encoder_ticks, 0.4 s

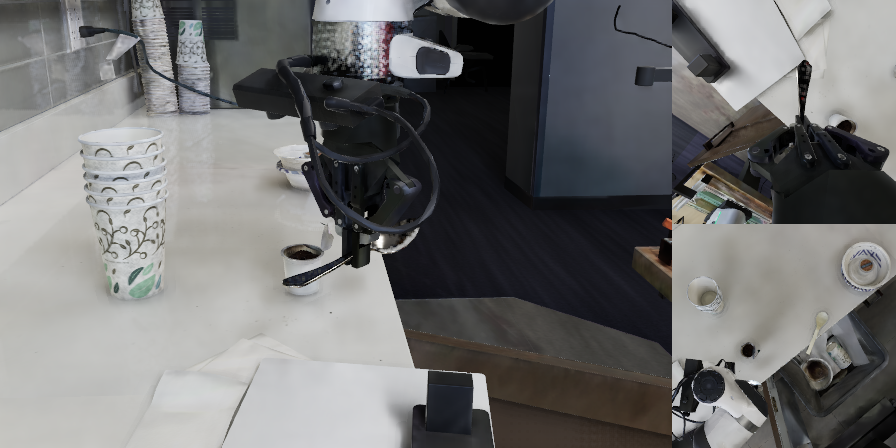R joints 43 34 -29 -92 19 123 143, 650 234 84, 1 1 -100, 72 -70 0, 9. Camera 688 850 324, -3 -95 -32, -100 3 0
2543,2432,1720,1002,2260,3443,3673,9

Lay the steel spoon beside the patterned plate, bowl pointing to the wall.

2544,2396,1707,995,2242,3408,3613,0
